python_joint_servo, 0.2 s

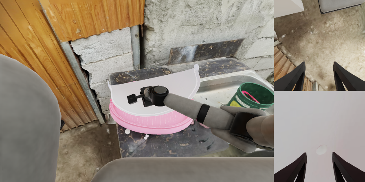R joints -26 16 -55 -89 -55 38 -61, 548 10 71, 32 9 -94, 91 24 33, 40. L joints -54 96 -79 -105 -7 -17 -48, 300 392 174, -4 -17 -99, -97 22 0, 44. Torso joints 706. Base. Camera 65 60 663, 69 0 -72, 0 -100 -1
right.servo_j([-0.450, 0.271, -0.968, -1.558, -0.957, 0.666, -1.069])
right.gripper.move(0.040)
left.servo_j([-0.939, 1.676, -1.387, -1.838, -0.122, -0.292, -0.834])
left.gripper.move(0.044)
torso.move(0.706)
base.move(0.000, 0.000, 0.000)

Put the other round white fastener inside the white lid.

right.servo_j([-0.511, 0.372, -1.091, -1.756, -0.968, 0.720, -1.166])
right.gripper.move(0.042)
left.gripper.move(0.045)
